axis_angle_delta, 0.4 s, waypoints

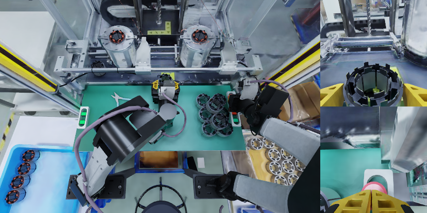R 345 -317 14, 71 4 -70, 0 -100 -6, 0. L 402 -25 34, 100 -1 -4, -1 -100 -3, 59. Camera 92 0 591, 34 0 -94, 0 -100 0

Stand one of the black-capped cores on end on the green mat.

right position: -0.5 -0.1 -0.7; rotation: 0.00 0.95 -0.31 1.6
left position: -2.1 -0.8 1.2; rotation: -0.36 0.24 -0.90 2.3; gripper: 1.8
